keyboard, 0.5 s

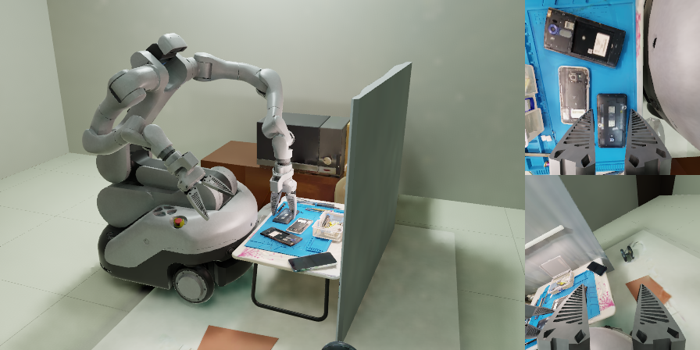R -149 650 1468, 70 65 -28, -60 34 -72, 119. L 91 846 1822, 3 100 6, -90 0 43, 81. Camera 867, 0 34 94, 100 0 0

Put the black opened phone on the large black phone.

R> x1 L> f5 x7
